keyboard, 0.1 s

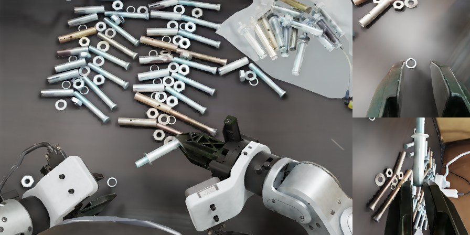R 12 669 185, -75 48 45, -22 -83 51, 10. L -97 728 137, 64 64 42, 55 0 -84, 25. Camera 759, 0 95 31, 100 0 0

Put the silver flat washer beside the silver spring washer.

R> x10 L> d10 r2 s10 i1 q2 l3
